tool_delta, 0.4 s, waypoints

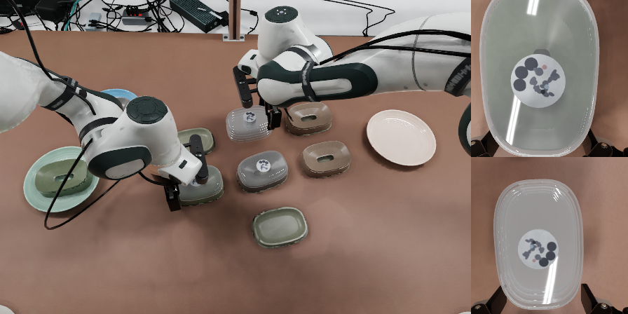R 102 769 595, 0 100 1, -22 0 97, 88. L -156 799 362, 0 100 0, 22 0 -98, 88. Camera 802, 1 86 51, 100 -1 0

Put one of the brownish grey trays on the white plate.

R469488470500500500501 L498500471
